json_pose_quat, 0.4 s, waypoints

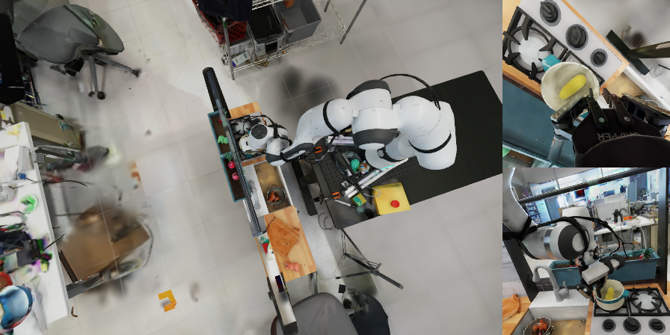R 607 -225 198, -1 0 -100, -67 74 0, 30. Camera 721 45 1360, -4 -15 -99, -96 27 0
{"arm": {"position": [0.607, -0.225, 0.198], "rotation": [0.004, 0.362, -0.932, 0.001], "gripper": 0.030}}

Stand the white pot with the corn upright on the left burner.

{"arm": {"position": [0.610, -0.228, 0.203], "rotation": [-0.001, 0.361, -0.932, 0.001]}}
